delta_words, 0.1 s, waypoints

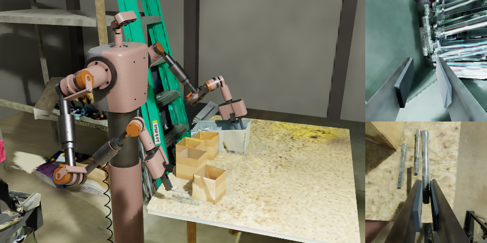R -57 783 1377, 40 91 -9, -19 -1 -98, 9. L 312 762 1977, 38 93 -5, -85 36 39, 27. Camera 862, 0 34 94, 100 0 0

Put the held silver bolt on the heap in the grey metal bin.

R right 25 up 93 away 1 ccw 7 tipleft 2 close 9 L left 21 up 76 near 9 tipaway 2 tipleft 10 open 1
